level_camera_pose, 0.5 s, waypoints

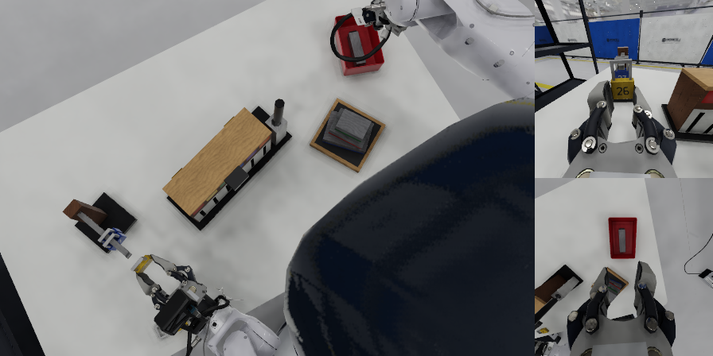R 205 816 454, -6 94 34, 99 1 16, 42. L -218 903 10, -77 -13 62, 63 0 78, 32. Camera 1023, 0 98 19, 100 0 0
R551704363494594534599501516042 L445726253423487562563500578032

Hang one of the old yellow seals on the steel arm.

L439726257422487562562500578000
